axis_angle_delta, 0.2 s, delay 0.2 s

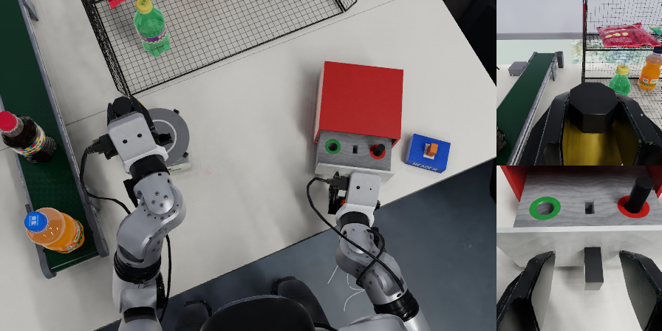R 263 -241 51, 80 -32 -51, -38 -93 0, 49. L 412 109 256, 98 18 -11, 18 -98 -2, 28. Camera 78 4 941, 28 -7 -96, -25 -97 0

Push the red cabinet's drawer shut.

right position: 4.3 -2.3 -0.1; rotation: -0.58 0.38 -0.72 0.6; gripper: 5.0
left position: -1.3 6.7 1.0; rotation: 0.00 -0.11 0.99 17.9; gripper: 0.0
